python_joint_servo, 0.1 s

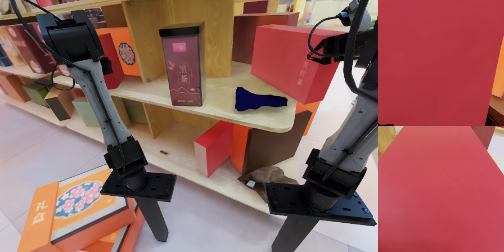R joints -34 72 58 -25 -51 -32, 346 -307 156, 84 36 -40, 40 -92 0, 79. L joints 42 109 66 38 27 2, 456 542 129, 96 27 -8, 27 -96 1, 55. Camera -256 -3 319, 78 19 -59, 17 -98 -9
right.servo_j([-0.595, 1.250, 1.008, -0.438, -0.882, -0.558])
right.gripper.move(0.079)
left.servo_j([0.734, 1.894, 1.148, 0.656, 0.465, 0.029])
left.gripper.move(0.055)

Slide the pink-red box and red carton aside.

right.servo_j([-0.569, 1.193, 0.966, -0.391, -0.774, -0.449])
right.gripper.move(0.038)
left.servo_j([0.732, 1.905, 1.120, 0.717, 0.466, 0.024])
left.gripper.move(0.013)
